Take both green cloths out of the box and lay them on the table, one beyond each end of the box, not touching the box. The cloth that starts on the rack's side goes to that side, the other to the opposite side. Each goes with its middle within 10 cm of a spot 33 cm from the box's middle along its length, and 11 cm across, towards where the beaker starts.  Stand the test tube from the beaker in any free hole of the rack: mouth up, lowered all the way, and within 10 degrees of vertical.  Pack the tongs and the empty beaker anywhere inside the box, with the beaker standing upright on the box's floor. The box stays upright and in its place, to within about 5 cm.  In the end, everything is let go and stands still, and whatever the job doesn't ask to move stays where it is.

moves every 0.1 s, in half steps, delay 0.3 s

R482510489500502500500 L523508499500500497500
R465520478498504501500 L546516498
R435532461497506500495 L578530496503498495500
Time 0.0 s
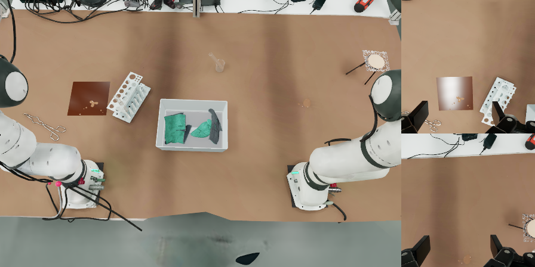C571 R652669446500597525600501496085e635622313 L377679439501600500600499498085e369624322

R421540452497508500495 L594534496505498490500
R408550442497510500493 L607540492505498488492
R404554438497512500500 L613542493504498489492
R403554436497512500493 L618544493505498490491
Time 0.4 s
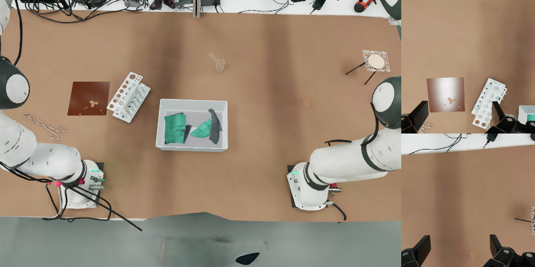C571 R643674441500597522600501493082e633621308 L389684439504600500600496498085e370624321

R402554439497512500500 L618544496505496490500
R405554439497512503493 L615544496504496489494
R402554439497512503500 L615544496504498489500
R401554437496510501492 L616544497505498488494
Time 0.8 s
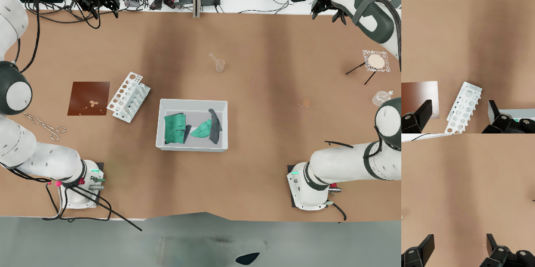C571 R621686428501598519599502484073e631619297 L414693437512599504599488499076e373623320

R400554439497510500500 L617542494505498488500
R401552440498512501493 L615544496504498489494
R402552439497512503500 L616542497504498489500
R402554439496512501492 L619542497504496489494
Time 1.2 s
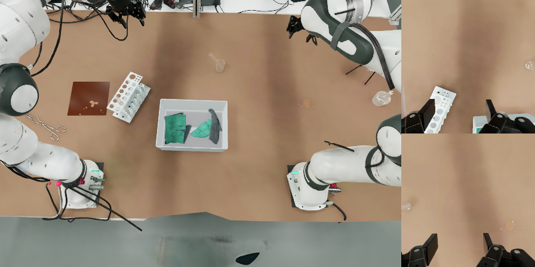C571 R600697415502599515597502476065e629619290 L439702436520598507598480500069e378625322

R401554440496512501500 L618542496504496489500
R399554442497510503493 L616542497505498490494
R401554440497510503500 L616542500505498490500
R401554440496512501493 L616544500505498490495
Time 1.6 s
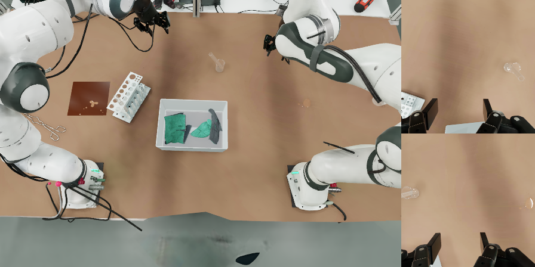C571 R579709401502599512595502468057e626619287 L464711434528595509596472501062e383628328

R398554440496512501500 L616546500503498492500
R399554444497512503493 L610552502504498489494
R401554443497512503500 L610556505504498489500
R399554442496512501493 L589560508503498492500
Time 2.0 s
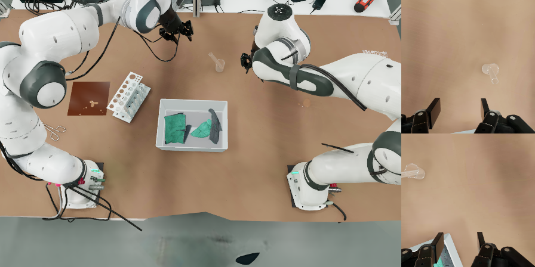C571 R557720388502600509592501460050e623619289 L489721433535593512594465501056e392635335

R398552443496510501500 L573558508503498495500
R399552444496510501493 L542542512
R402554445496512501500 L523530509
R403562446496512501493 L508510506
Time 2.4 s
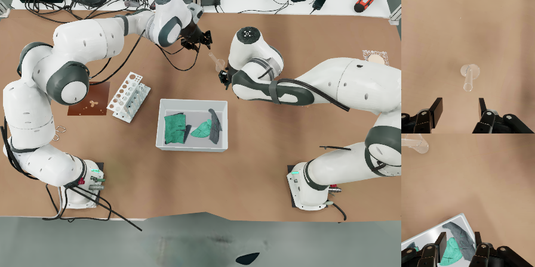C571 R536732375501600505588501452042e618620297 L510734433541590514591458502051e401644343

R406568449496512501495 L503500503
R422588459497510503494
R433600465498508501500
R460600481
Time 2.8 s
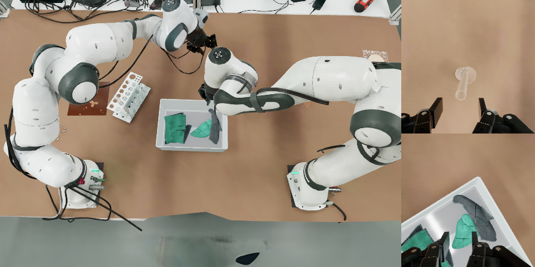C571 R515745362501600501584500445034e609625310 L515739435542589515590457502051e405649345

R474588491
R489558502
R494540502
R497514503
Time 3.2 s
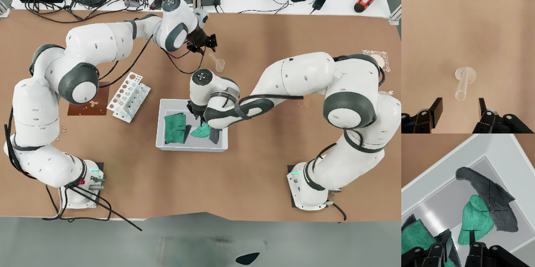C571 R504765355500600499581499441029e599633323 L515739435542589515590457502051e405649345

hold
hold
hold
hold
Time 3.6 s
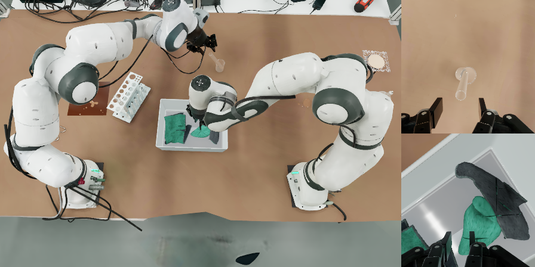C571 R503773355500600500581500441029e595637327 L515739435542590515590457502051e405649345

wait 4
R508518501500498500500 L505516503500500500495
R517534504500494500500 L508532506500500500495
R510544505 L516540510500500500493
R501540504 L518534511
R496532501 L518528508500500500495
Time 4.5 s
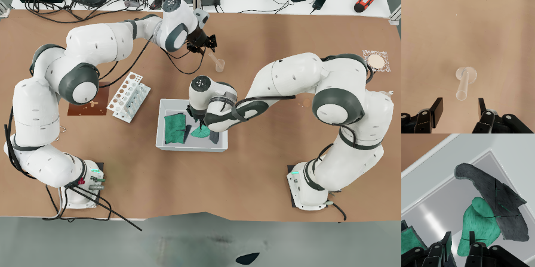C571 R504774355501600500582499442029e595637327 L515741435541590515591458502048e406650346

R494530500 L517530507
R496518501500500500470 L515528508
R498506501500500500470 L514522507
R498500501500500500474 L508510506500500500460
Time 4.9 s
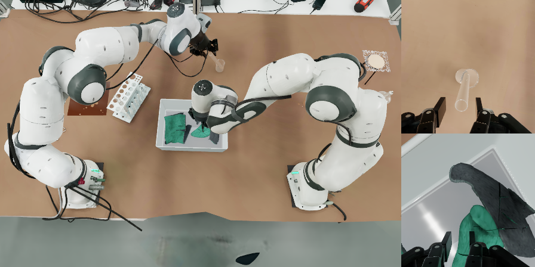C571 R505782356500600500582500443029e593640330 L518749436541590515591458502041e409656348

R500502500500500500482 L504504505500500500460
R500502500500500500482 L503500503500500500462
R500502500500500500482 L501502502500500500473
L501502502500500500481
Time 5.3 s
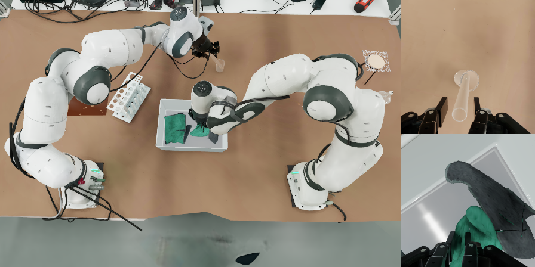C571 R505783356500600500582500443018e592641330 L520752437541590515591458502033e410658349

L501502502500500500481
L501502502500500500482
hold
R503474500 L496480498
R506446498 L492458497
R512402495 L483438493
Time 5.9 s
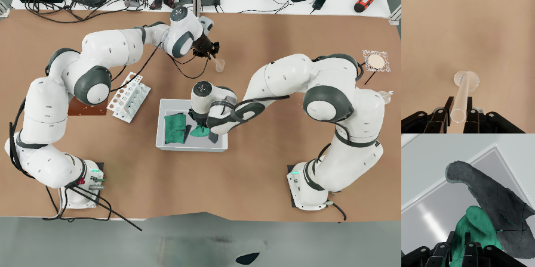C571 R505783356501600500582500443018e593641330 L520752437541590516591458502019e410658349

R516382491 L481436490
R519372491 L484442490
R519372491 L487444490
R519372491 L489456494
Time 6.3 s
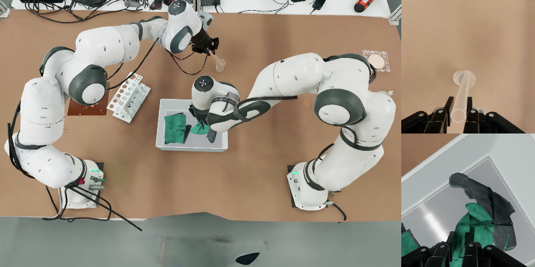C571 R506766356500600501582500443018e599633322 L518741437541590516591458502019e408653347

R519372491 L492468494
R515394493 L498488494
R512414492 L499496496
R506448495
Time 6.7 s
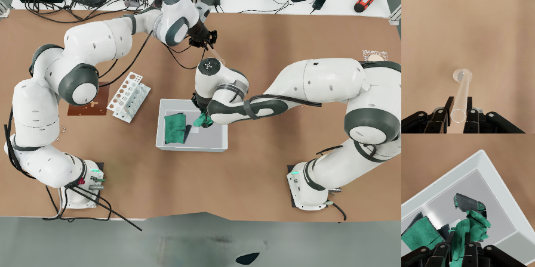C571 R510742355500600501582500443018e608625309 L516732436541590516591458502019e405649344

R503466495
R502486496 L500498497
R500496497
hold
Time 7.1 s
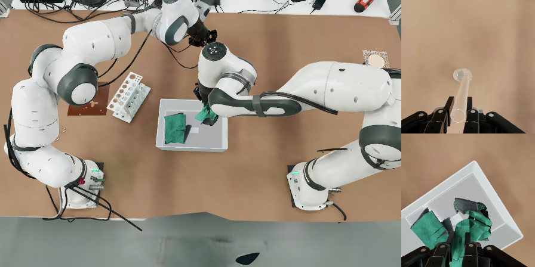C571 R512727354500600501582500443018e613622301 L516732436541590516591458502019e405648344

hold
R499498496
R499498496
hold
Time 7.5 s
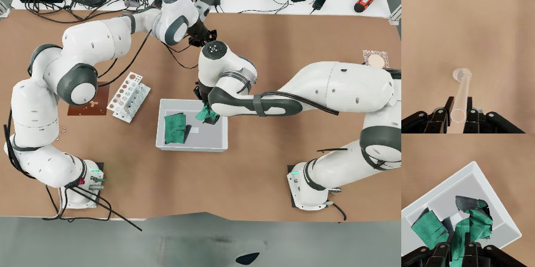C571 R512726354501600501582500443018e613622300 L516732435541590516591458502019e405648344

hold
hold
hold
hold
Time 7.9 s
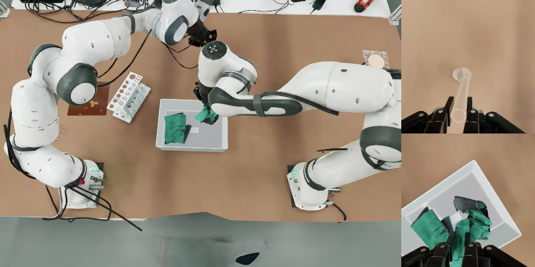C571 R512726354500600500582500443018e613622300 L516732435541590516591458502019e405648344

hold
hold
R524488503 L476492494497500505490
R548476506 L453482488495502512490
R584468509499502498490 L422468483494502518490
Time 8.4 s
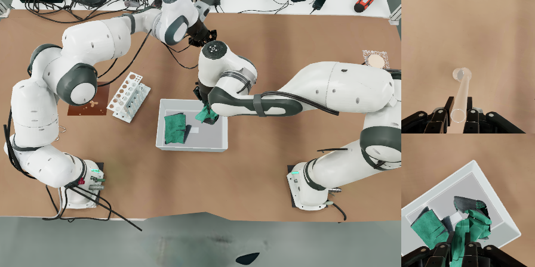C571 R512725354500600500582500443018e614621299 L516732435541590515591458502019e404647344

R600472506 L409464481496500520490
R614484510499500498490 L395464477493500522490
R618492512499498498490 L391460478492500525490
R621500512 L392454479489500533490
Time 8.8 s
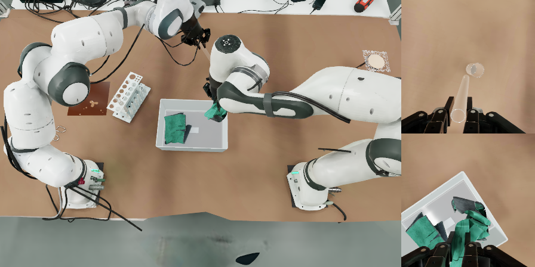C571 R524720355501600500582499443018e619620290 L504727432533594511594467502019e401642341

R620502513497500500490 L398456477487500537490
R621504512 L399468478489500530490
R618506512499500498490 L399482481494500521490
R617518513 L388498478498500510490
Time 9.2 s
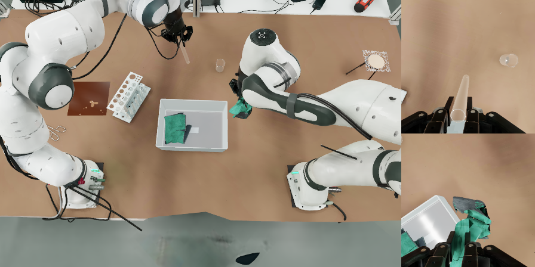C571 R550718358503600498582497443018e627620275 L481718427512599504599487503019e394635334

R617530513497500497490 L386504475
R595562516 L384512476
R573586517497498497490 L386516475
R526612515 L393518476
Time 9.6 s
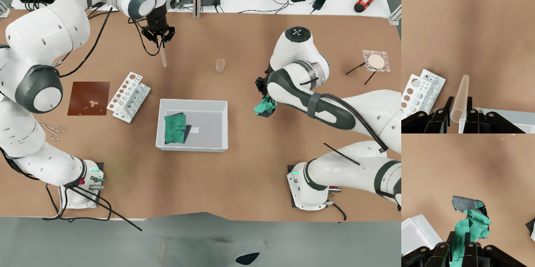C571 R575721360504600497582495443018e633622265 L458714422499600499600501503019e388630328

R493618517 L398516477
R468612525498500494490 L413514482
R462602530495502488490 L432512485
R450582540493500485490 L459508493
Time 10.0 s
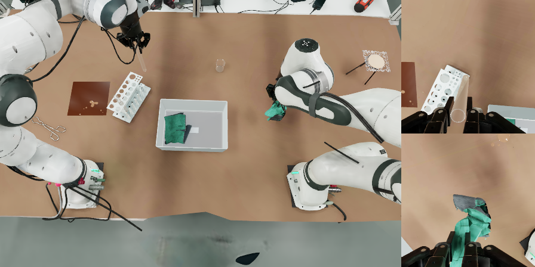C571 R587740363506600495582492444018e631621271 L434717417499600499600501503019e378623316

R444572543490500485490 L473504497
R450558540492500488490 L491500502
R456552535495500491490
R462548530498500494490
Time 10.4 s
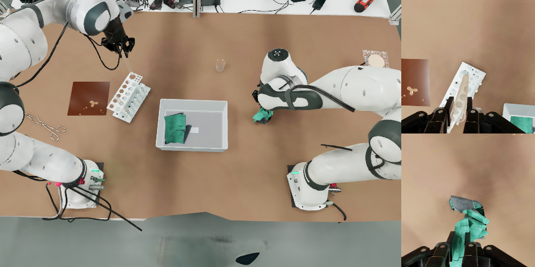C571 R578760368514599490581483444018e622620297 L420719413499600499600501503019e374620308

R460548527498500494490
R468540525
R480528520499500496490
R492512509500500497532
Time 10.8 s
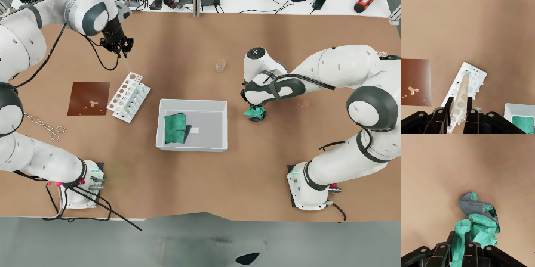C571 R569771375519597486580476445018e616626318 L420719413499600499600501503019e373620308

R495506504500500497532
R501504502502500499532
R501504502502500499522
R500504500500500500512
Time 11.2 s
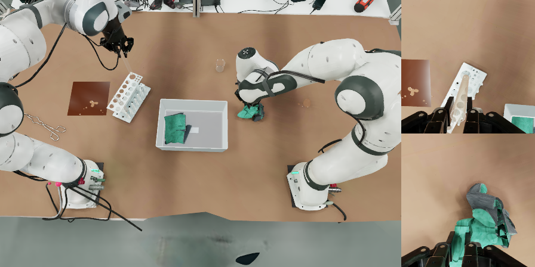C571 R565776378521597485580474445023e613630326 L420719414500600500600500503019e374620308

R498504501
R500504503
R498504501
hold
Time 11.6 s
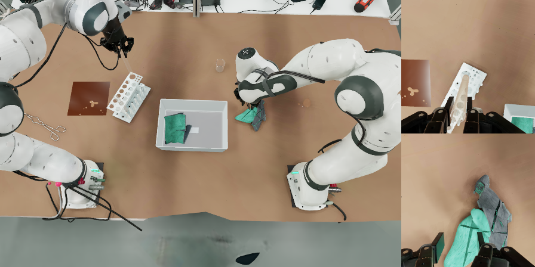C571 R565776378521597485579474445050e613630326 L420719414500600500600500503019e374620308

hold
hold
hold
hold
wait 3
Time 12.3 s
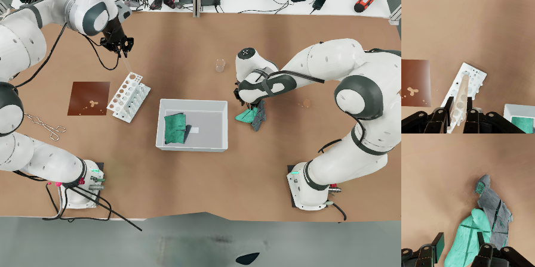C571 R565776378521597485580474445050e613630327 L420719414500600500600500503019e374620308

R501474502 L497514500
R501448502 L496528498501500502490
R503410497 L496536498
R502394493 L499532498
R500384494 L499536498
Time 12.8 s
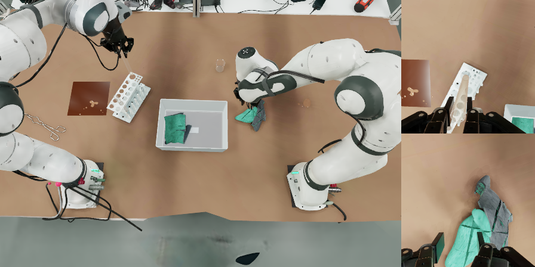C571 R565774379521597485579474445050e614629325 L420721414499600500600501503019e374620308

R502382496 L499546498
R502398496 L500562500
R502416496 L498570501
R502446496 L498566501
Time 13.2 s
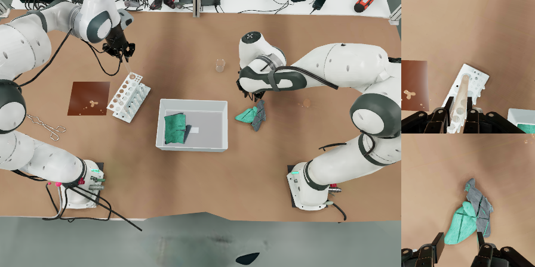C571 R565751379521597485580475445050e617623311 L419729413499600500600501503019e374621311

R503462497 L500558500
R503484497 L500538500
R502494499 L500526500
L500510500500500500530
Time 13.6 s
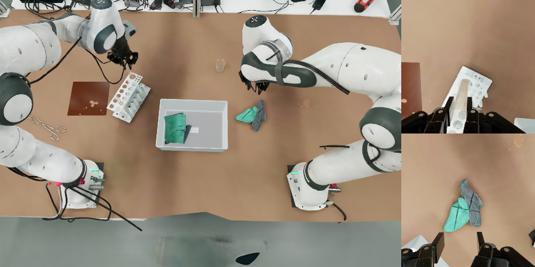C571 R565735378521597485580474445050e619621303 L419743413499600500600501503019e376622316

L499504498500500500530
L499500498500500500529
L499500498500500500520
L499500498500500500511
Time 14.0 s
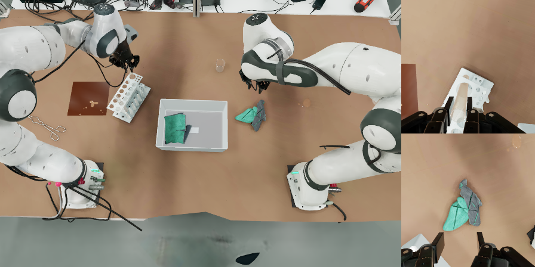C571 R565734378521597485580474445050e620621302 L419748414499600500600501503023e377623318

hold
hold
hold
L500474500
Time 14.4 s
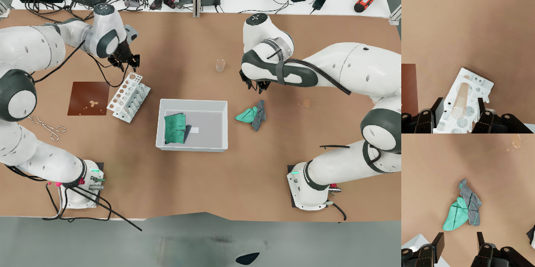C571 R565734378521597485580474445050e620621302 L419748414499600500600501503048e377623318

L500448500
L506414492
L515402484
L555444460
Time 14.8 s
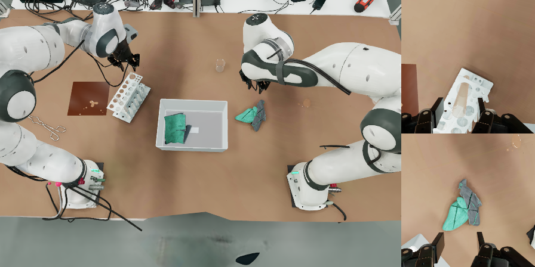C571 R565734378521597485580474445050e620621302 L419745414499600501600501504048e377623317

L587490438
L605526428499500498494
L597520435500498500494
L591516437500498500492
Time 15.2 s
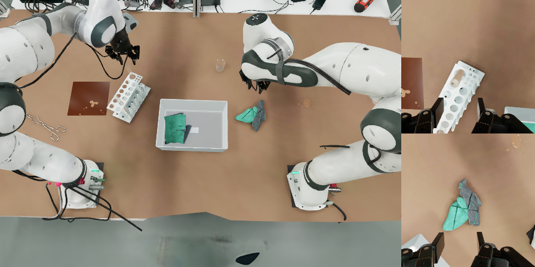C571 R565734378521597485580474445050e620621302 L427730408499600500600501503048e375621309

L598518434
L597520435499500498495
L594520437
L597520438499500498495
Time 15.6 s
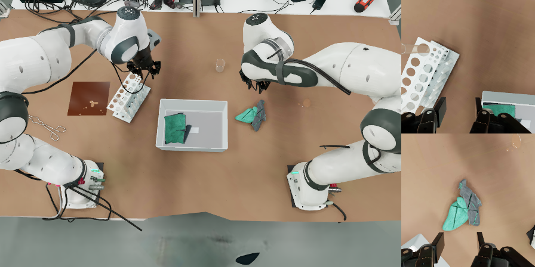C571 R565734378521597485580474445050e620621302 L448734393499600500600501504040e379621308

L598524436
L589544441500498500494
L582560448
L562586462
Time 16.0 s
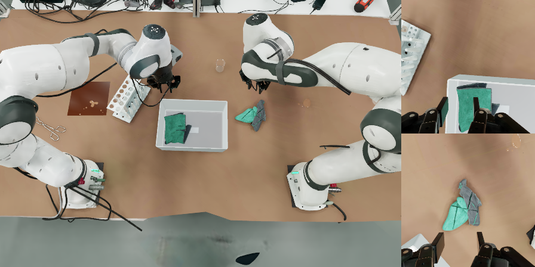C571 R565734378521597485580474445050e620621302 L468738379500600499600500503035e385622310

L547598472
L525594489
L513580497
L503550503
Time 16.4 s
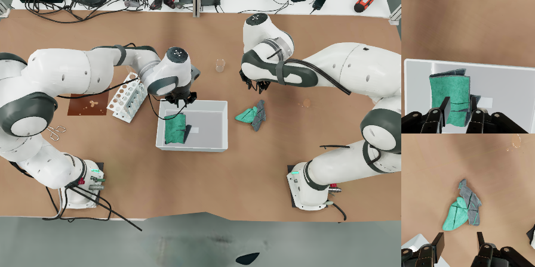C571 R565734378521597485580474445050e620621302 L484753368500600499600500504030e393627317

L501534502
L501514502
L501506502
hold
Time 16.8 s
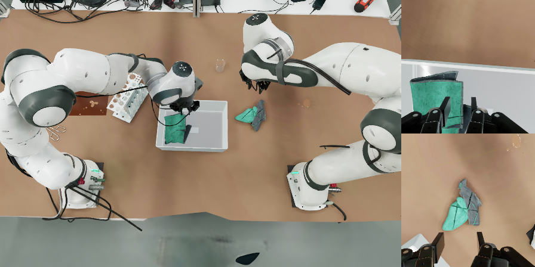C571 R565734378521597485580474445050e620621302 L486768367500600499600500504030e400632324

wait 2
L498516504503498500500
L497534505
L498542504
L500536503499498498500
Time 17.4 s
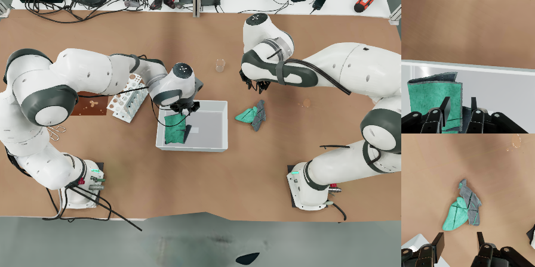C571 R565734378521597485580474445050e620621302 L486769367500600500600500504030e401633325

L503526503
L501526502
L501528502
L501526502
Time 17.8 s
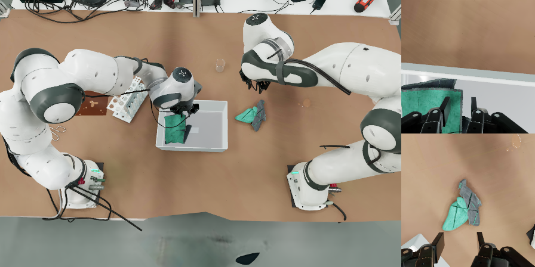C571 R565734378521597485580474445050e620621302 L486777367500600500600500506030e403635328

L501512502501500502470
L499508498501500502470
L497506500500500500473
L499506498499500498484
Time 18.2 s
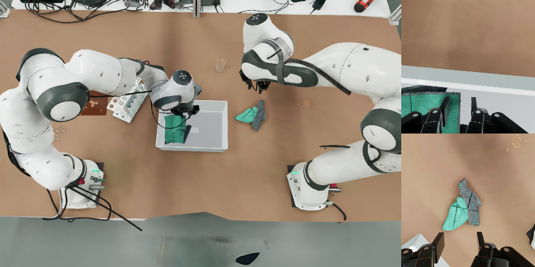C571 R565734378521597485580474445050e620621302 L486781368500600500600500506028e405637329

L499504498500500500491
L499504498498500501491
L499504498498500501491
L499504498
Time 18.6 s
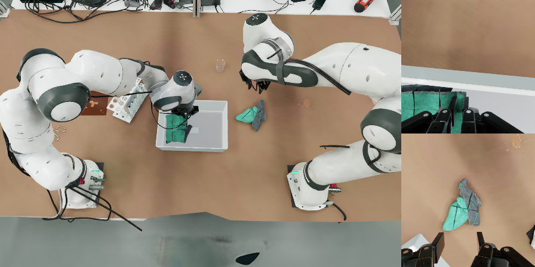C571 R565734378521597485580474445050e620621302 L486781368500600501600500506009e405638329

L499504498
L499504498
hold
hold
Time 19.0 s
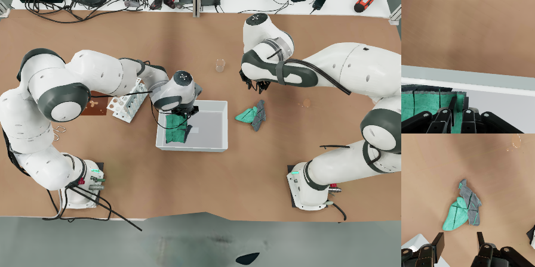C571 R565734378521597485580474445050e620621302 L486781368500600501600500506009e406638329

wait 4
L524496495
L550490491
L572490485
L572494488
L554496495
L541498499
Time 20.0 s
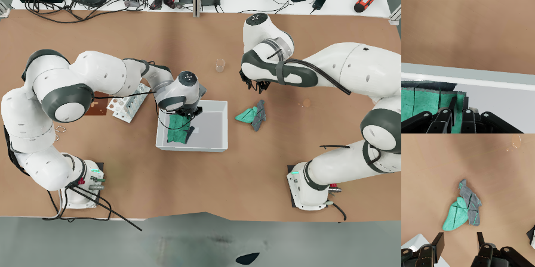C571 R565734378521597485580474445050e620621302 L493781366500600500600500506009e408640330

L520496501502500499532
L507496502502500499532
L500496503503500500531
L503494503503500500521
